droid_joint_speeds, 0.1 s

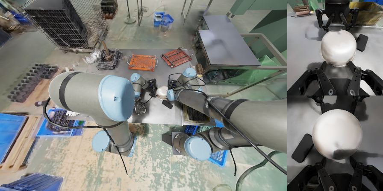R joints -69 -101 -131 -36 98 -69, 442 -213 9, 0 17 -98, 100 0 0, 81. L joints -97 -113 -128 -23 52 81, 442 -73 12, 0 -64 -77, -100 0 0, 82. Camera 66 6 753, 41 6 -91, 6 -100 -4

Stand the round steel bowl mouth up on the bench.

[-0.04, -0.08, 0.11, -0.04, 0.00, -0.04, 0.08, 0.00, -0.06, 0.11, -0.05, 0.00, 0.00, 0.07]
